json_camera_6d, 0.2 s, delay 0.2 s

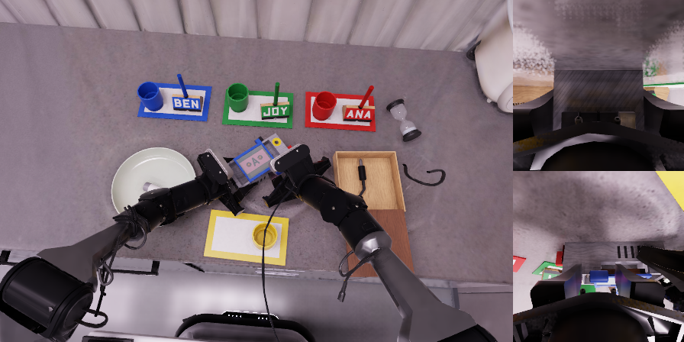R 57 2 751, -41 -28 87, -82 53 -22, 42. L -32 8 785, 71 -29 64, -57 -77 29, 70. Camera 762, 1 -35 -94
{"right": {"position": [0.057, 0.002, 0.751], "rotation": [0.398, 0.804, 0.442, -0.822, 0.526, -0.217], "gripper": 0.042}, "left": {"position": [-0.032, 0.008, 0.785], "rotation": [-0.406, 0.570, 0.714, -0.571, -0.769, 0.289], "gripper": 0.070}}

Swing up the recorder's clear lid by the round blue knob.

{"right": {"position": [0.056, -0.002, 0.748], "rotation": [0.400, 0.796, 0.455, -0.823, 0.530, -0.205], "gripper": 0.000}, "left": {"position": [-0.033, 0.007, 0.786], "rotation": [-0.404, 0.575, 0.711, -0.579, -0.763, 0.288], "gripper": 0.029}}
